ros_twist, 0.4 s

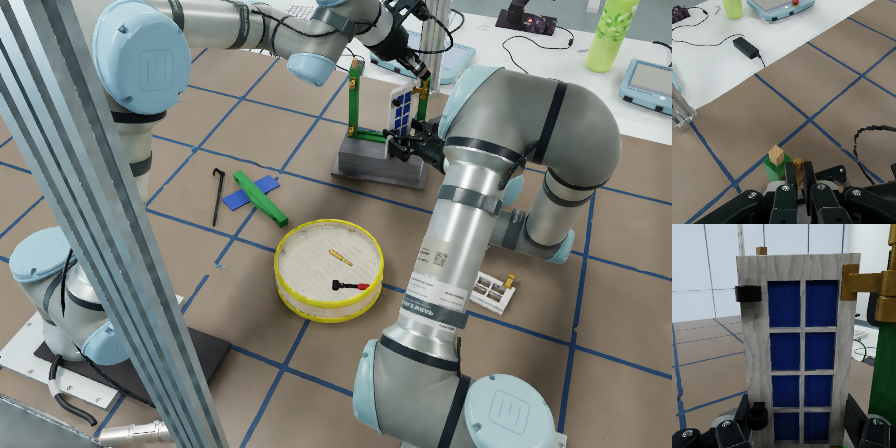R 639 -26 149, 51 85 -13, 86 -52 0, 71. L 661 -61 286, 51 -46 -73, -67 -74 -1, 9. Camera -367 -279 928, 63 26 -73, 37 -93 0

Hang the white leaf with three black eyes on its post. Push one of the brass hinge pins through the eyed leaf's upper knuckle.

right_twist: {linear: {x: 0.000, y: 0.000, z: 0.000}, angular: {x: 0.00, y: 0.00, z: 0.00}}
right_gripper: {position: 0.030}
left_twist: {linear: {x: 0.000, y: 0.001, z: -0.001}, angular: {x: 0.00, y: 0.00, z: 0.00}}
left_gripper: {position: 0.000}
